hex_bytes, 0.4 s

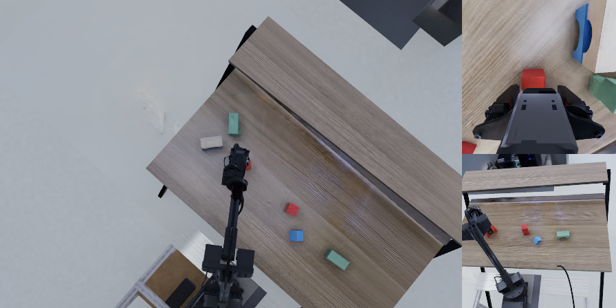R 17 1150 100, 1 100 4, -8 -4 100, 54. Camera 1184, 0 99 11, 100 0 0

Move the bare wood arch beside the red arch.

87595056D881829755024
